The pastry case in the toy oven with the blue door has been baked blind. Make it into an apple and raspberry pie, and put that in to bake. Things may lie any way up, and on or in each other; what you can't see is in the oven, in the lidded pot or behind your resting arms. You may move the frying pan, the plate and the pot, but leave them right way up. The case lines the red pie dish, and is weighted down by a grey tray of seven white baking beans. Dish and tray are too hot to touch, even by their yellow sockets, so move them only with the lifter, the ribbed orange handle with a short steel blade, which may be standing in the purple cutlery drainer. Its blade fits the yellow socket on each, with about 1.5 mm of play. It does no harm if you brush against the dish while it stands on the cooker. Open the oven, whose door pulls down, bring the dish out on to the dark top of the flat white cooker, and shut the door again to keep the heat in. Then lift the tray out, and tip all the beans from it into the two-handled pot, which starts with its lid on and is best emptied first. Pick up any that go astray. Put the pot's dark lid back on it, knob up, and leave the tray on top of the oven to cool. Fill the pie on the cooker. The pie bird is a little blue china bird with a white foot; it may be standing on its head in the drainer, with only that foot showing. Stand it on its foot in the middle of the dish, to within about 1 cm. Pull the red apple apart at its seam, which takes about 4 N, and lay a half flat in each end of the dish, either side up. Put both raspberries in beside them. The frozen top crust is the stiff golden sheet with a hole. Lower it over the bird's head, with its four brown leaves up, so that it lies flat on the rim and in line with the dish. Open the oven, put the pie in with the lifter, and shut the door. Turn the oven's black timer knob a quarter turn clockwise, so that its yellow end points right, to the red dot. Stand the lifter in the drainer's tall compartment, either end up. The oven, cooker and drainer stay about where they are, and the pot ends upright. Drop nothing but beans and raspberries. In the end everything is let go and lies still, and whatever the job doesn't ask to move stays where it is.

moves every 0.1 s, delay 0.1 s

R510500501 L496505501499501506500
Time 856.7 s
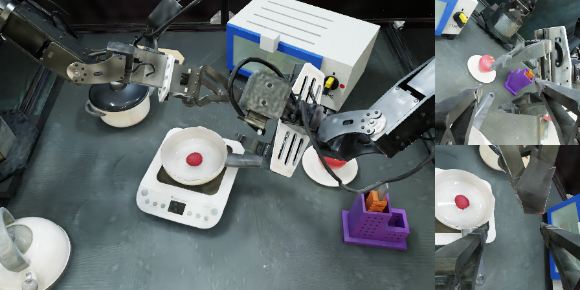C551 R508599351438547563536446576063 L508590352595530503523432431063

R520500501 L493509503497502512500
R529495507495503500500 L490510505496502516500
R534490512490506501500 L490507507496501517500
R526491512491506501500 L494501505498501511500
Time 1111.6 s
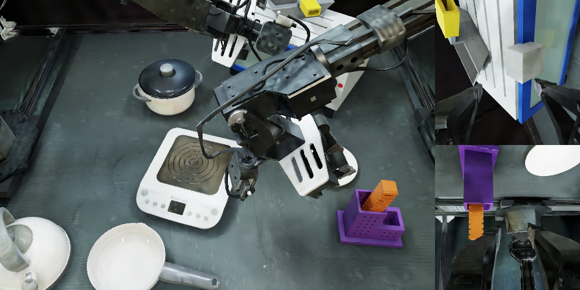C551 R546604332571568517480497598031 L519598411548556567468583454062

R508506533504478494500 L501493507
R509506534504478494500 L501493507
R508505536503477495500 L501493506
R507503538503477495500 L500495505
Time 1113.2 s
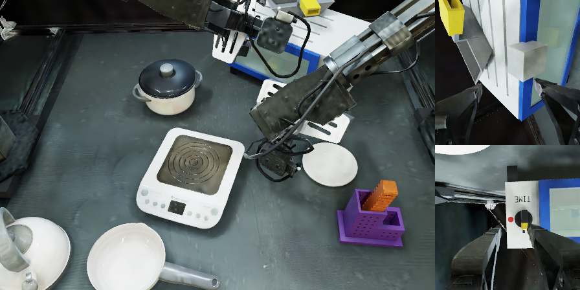C551 R548610372552551568421499561031 L519597413548555568468583454063

R499495510500496501500 L501498499
R499495511501496501500 L500498499
R500496509
R500495505
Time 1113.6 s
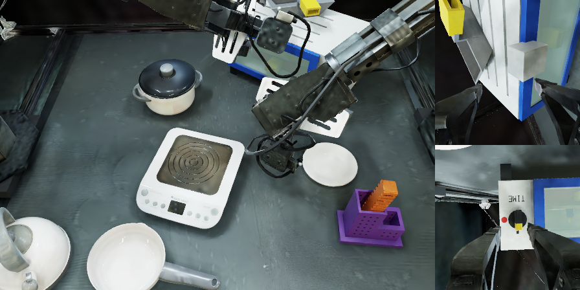C551 R547610375550551570419498559031 L519597413548555568468583454063

R500495503
R500496502 L500498499
R500495502 L501498499
R500495501
R501496501 L501499498
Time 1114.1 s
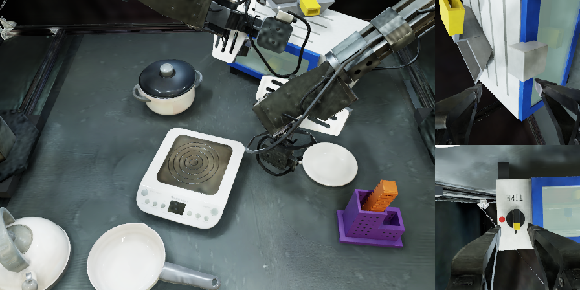C551 R547609376549551571419498558031 L519597413548555568469583454063

R501498501
L501497499
hold
hold
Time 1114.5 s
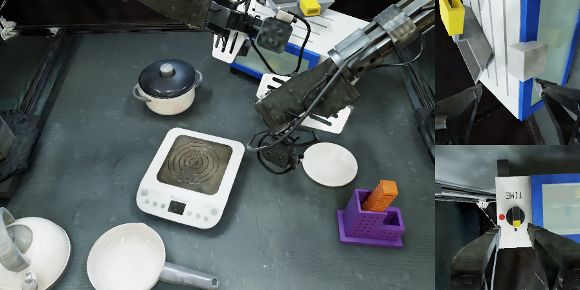C551 R547608376549551571418498558031 L519597413548555568469583454063

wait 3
R501503507500502499500 L495493492
R502506512 L490488485
R504507515499502499500 L481481478
R506509514 L473490472
R505508510 L475505473498500505500
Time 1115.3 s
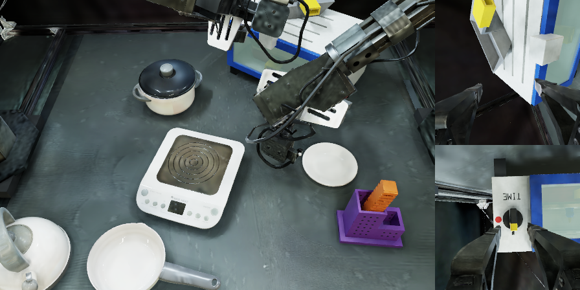C551 R548610380550551570419498559031 L516586410551551569473586456063

R504507508 L475510476498500506500
R504506506 L475513480498500506500
R504506505 L476514483498500506500
R504505504 L480515485497501505500
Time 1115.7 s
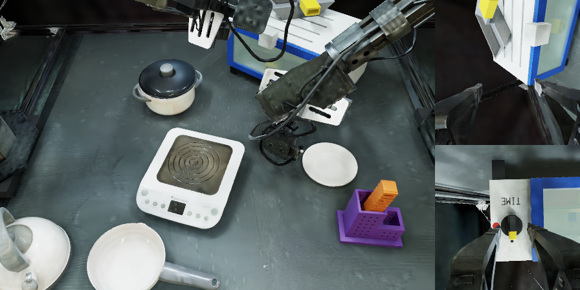C551 R549611382550551570419499559031 L509580404550551570473586457063

R503503503 L484519488497501506500
R501502502 L486520489498500506500
L489521490498500506500
L489522490498501506500
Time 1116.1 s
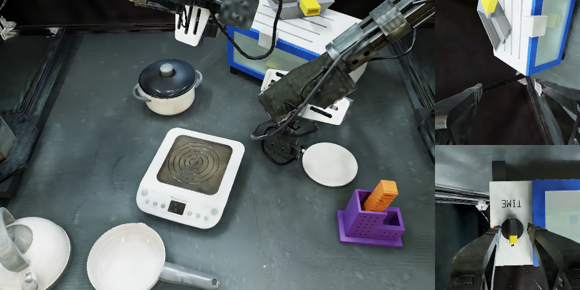C551 R550612383550551570419500559031 L505577401551551570474586456063

L489522491498501506500
L489522491498500507500
L491523490498500506500
L493524492498501506500
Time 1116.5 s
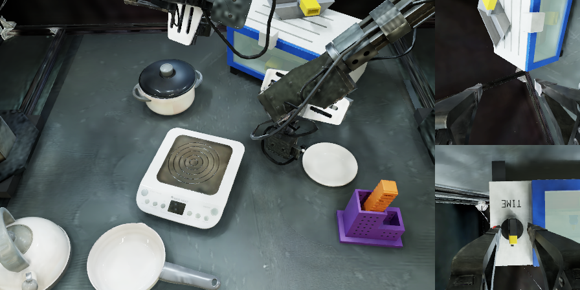C551 R550612383550551570419500559031 L502575400551551570474586456063

L495526493498501506500
R501501500501501500477 L496526495498500506500
R501501500501501500477 L497526495498500506500
R501501500500501500488 L497526494498500506500
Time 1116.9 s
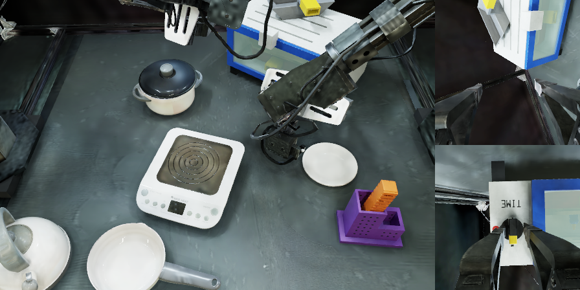C551 R550612383551551569420499559015 L501575399551551570474586457063

L497527495498500506500
L498523496498501506500
L499515498499500504500
L500508499
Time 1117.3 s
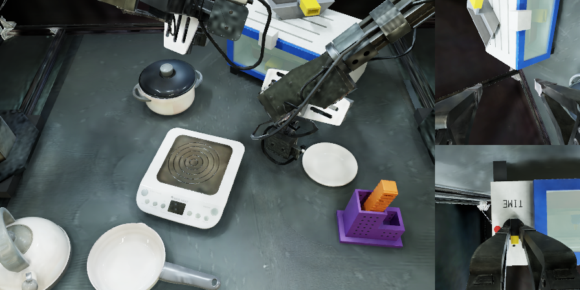C551 R550612383551551569420499560009 L501580398549554569470584455063

L500505499
L500502500
hold
hold
